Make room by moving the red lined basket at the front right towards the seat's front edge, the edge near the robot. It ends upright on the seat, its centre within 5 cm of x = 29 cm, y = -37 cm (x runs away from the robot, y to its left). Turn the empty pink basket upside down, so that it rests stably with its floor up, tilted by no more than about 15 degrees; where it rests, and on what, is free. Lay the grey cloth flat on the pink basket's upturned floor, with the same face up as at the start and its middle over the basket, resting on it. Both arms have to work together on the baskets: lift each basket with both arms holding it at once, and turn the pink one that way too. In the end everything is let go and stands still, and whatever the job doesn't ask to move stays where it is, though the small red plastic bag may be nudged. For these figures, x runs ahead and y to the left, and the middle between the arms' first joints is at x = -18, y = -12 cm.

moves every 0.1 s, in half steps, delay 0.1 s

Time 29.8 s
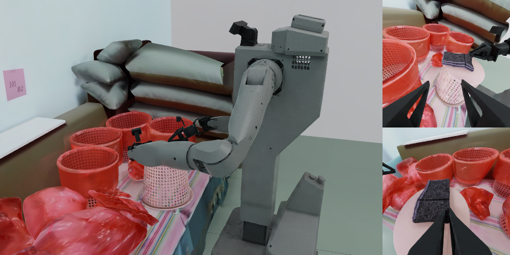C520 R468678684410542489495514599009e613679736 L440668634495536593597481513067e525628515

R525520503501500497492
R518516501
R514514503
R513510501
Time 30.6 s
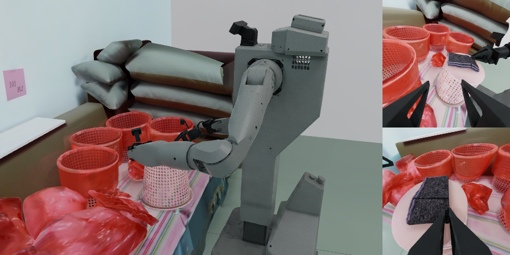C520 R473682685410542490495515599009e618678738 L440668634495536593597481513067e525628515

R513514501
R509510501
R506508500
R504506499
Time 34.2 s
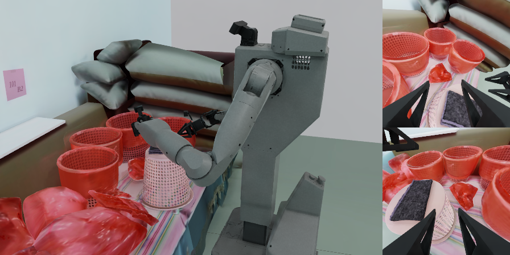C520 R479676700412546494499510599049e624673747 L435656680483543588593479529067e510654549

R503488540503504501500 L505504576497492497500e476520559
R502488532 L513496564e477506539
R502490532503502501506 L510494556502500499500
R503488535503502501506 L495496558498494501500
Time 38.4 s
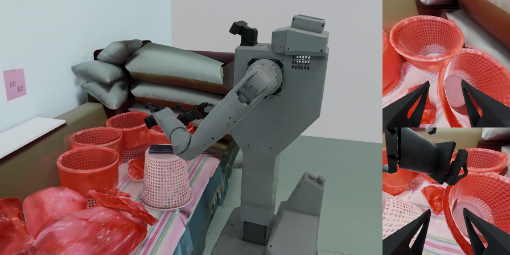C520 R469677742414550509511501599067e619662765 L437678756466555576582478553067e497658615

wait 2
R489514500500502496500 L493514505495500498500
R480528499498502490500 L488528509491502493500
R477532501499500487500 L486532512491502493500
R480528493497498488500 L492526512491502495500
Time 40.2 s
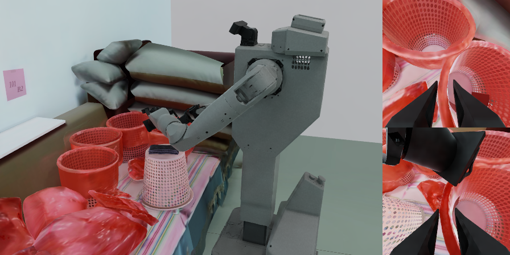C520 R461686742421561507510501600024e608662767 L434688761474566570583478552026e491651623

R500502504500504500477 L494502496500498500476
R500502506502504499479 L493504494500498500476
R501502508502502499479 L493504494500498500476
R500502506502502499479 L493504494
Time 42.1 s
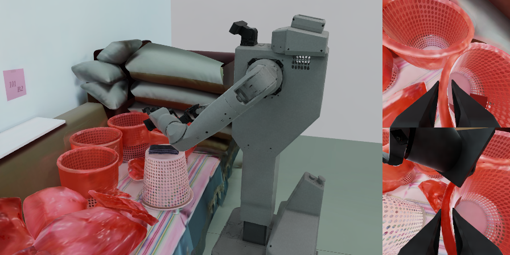C520 R462686740422562507511502599022e608662767 L435687761474566570582477552026e491652621

R532448472 L531444475500504500490
R534436471501506504490e514496503 L533430474503506501490
R542428464501506504490e516496502 L540422467503506503490e483494447
R550430458 L548426459e482492440
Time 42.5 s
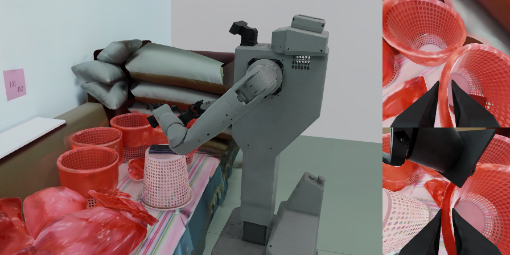C520 R469676733422562510514502599021e611663765 L444678755478567571584476549026e491653614

R556456458503504501490 L553450455501504504490
R559478459 L555472459501506504490
R551496466 L546492464
R552516468502502499490 L545510467e494494453
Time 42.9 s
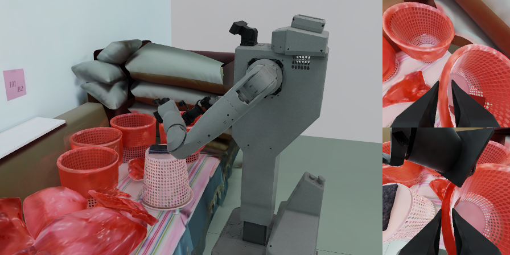C520 R480670725423562512516502599021e617664763 L455672747480566572585475547026e490653603

R553524470503504501490 L549520467500504504490e491490450
R540516477 L535510473500504504490
R536520481503504501490e541512468 L530514479500504504490
R533528485e543516463 L527522483e500496472
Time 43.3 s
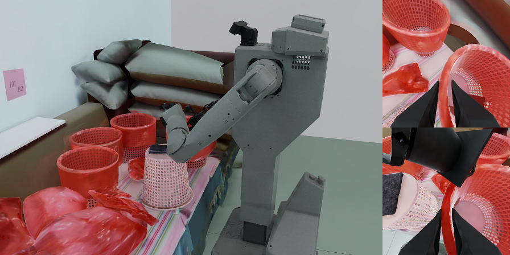C520 R488675719422562513518502598021e625665760 L464676741481566572586475545026e491654595

R535532484 L529526482e495494472
R523524488 L517518484500502504490
R514514497e524512469 L506506493
R509514501503502501490e526514464 L503504497
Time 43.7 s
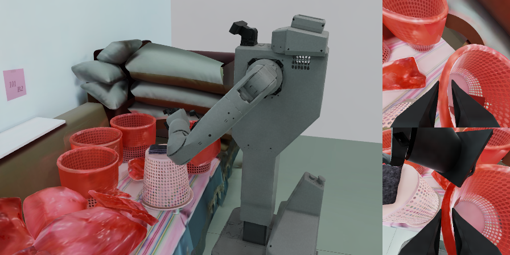C520 R493680716422561514519502598021e631667755 L469682738481566573586476544026e491654591

R513520499 L509514494
R508516499 L503510497e491490495
R504508505e514510475 L498502501e488488498
R501506508e516512470 L494498502
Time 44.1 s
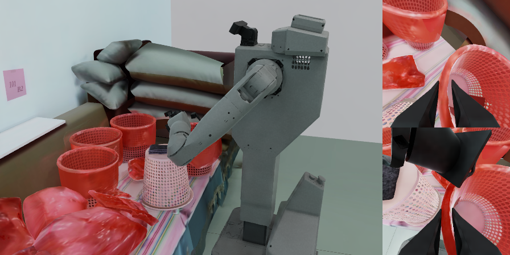C520 R495683714423562514519503598021e635669750 L471685737482566573586475544026e491654590

R503512507 L499504503
R504516505 L500510500
R504516505 L498512501
R504514505e511506480 L499512498
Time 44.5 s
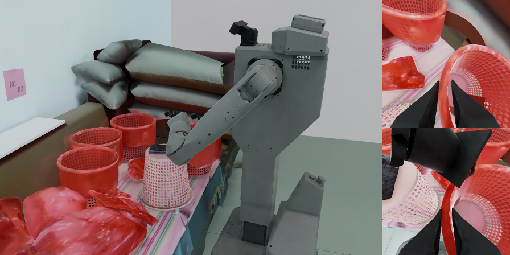C520 R495684715422561515520502598021e637670747 L471686738482565574587476543026e491653589

R503512503e509506479 L497508499
R503510503 L496506500
R501508504 L495506498
R501508504 L495506498
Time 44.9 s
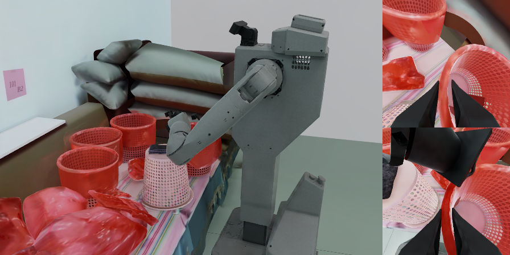C520 R495685715422560515520501598021e638670745 L471686738482565574587476543026e491653589

R501508504 L495506498
R501508504 L495506498
R501508504 L496504500
R501508504 L496504500
R501508504 L496504500
R502508506 L496504500
R501508504 L497504499
R501508504 L497504497
R501508504 L495504498
R501508504 L496504500
R501508504 L495504498
R501508504501502497534 L497504497498500501530
R501508504501502497535 L497504497498500501530
R501506497499498498528 L500502500500502500526
R496494480494492502508 L531490513504508494506
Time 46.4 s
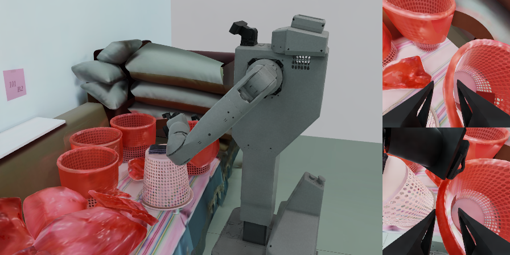C520 R496687718424562520525498597050e638670745 L465688735476567570586481548051e491653589

R496492484496494501500 L535488516504508494500
R499496492 L524492512502504495500
R498496494 L514496507
R509478494501500508475 L512478497507502501475
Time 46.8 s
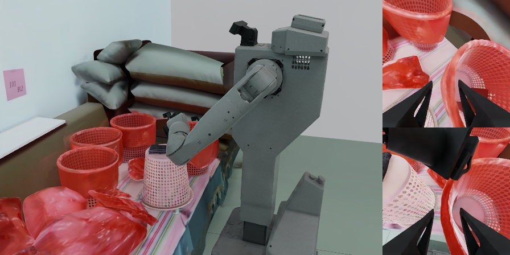C520 R496687717424562518522499597053e639670745 L468687736478566572586478546054e491653588

R517460493502500514476 L510460487513498506475
R524450490502498516513 L510448481516498509513
R527454491504498516527e544492480 L501454471514496507528
R531436492504500516515e552494468 L502442462513494506515
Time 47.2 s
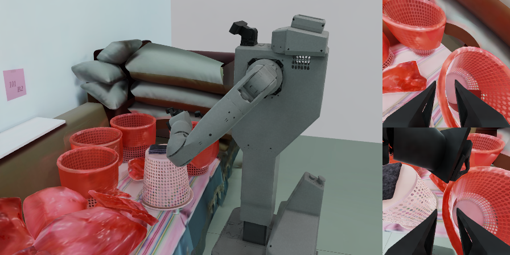C520 R499678716417553519521498598052e643668746 L471678734476558578587478543053e491653584

R542426485500502515500 L505422459514494507500
R529450482497498510500 L509446473509498505500e513504469
R511482496e514496492 L502484488e513510488
R500500504e504504490 L500514494
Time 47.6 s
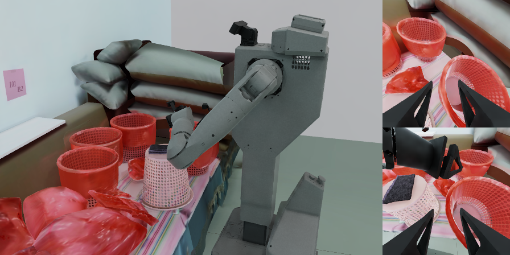C520 R504667714413546518521501598054e650666743 L469665729470551581587479545054e492652577

R499504503 L508514499
R501502497 L504504500
hold
hold
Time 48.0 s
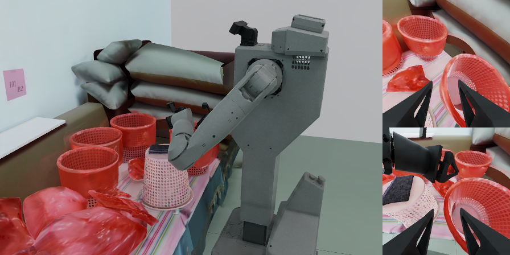C520 R504667715413546519522501598054e650666742 L471668729471552580587479545054e493653577

hold
hold
hold
hold
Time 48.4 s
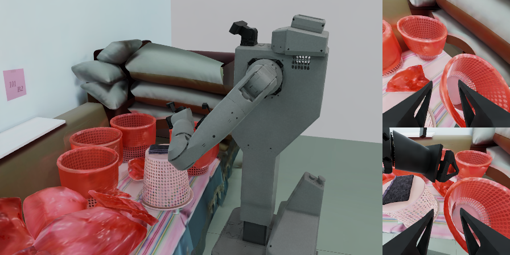C520 R504668715413546519522501598054e650666742 L471668729471552580587479545054e493653577

hold
hold
hold
hold
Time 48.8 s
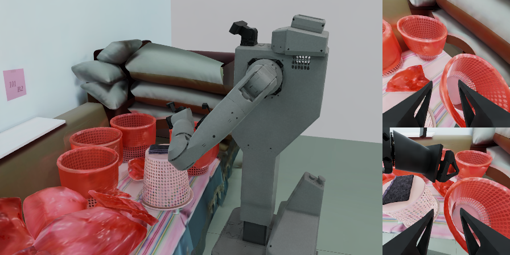C520 R504668715413546519522501598054e650666742 L471668729471552580587479545054e493653577

hold
hold
hold
hold
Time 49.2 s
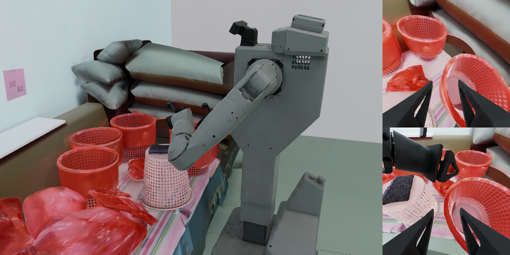C520 R504668715413546519522501598054e650666742 L471668729471552580587479545054e493653577

done
